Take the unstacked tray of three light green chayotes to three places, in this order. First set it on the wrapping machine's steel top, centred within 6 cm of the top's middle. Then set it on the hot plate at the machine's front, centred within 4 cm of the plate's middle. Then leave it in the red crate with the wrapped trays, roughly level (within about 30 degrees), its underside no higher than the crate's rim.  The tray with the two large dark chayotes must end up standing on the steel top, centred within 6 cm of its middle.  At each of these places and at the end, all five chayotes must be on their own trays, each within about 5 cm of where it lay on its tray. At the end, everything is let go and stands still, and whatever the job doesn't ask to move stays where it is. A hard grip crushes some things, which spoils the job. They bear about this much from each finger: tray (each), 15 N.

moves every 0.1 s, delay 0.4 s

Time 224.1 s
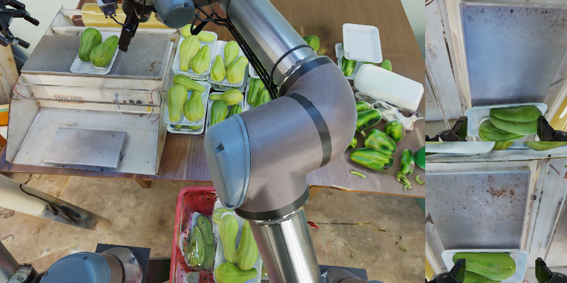C564 R428626404445583508486500401088 L355625411561579504506490599087

done
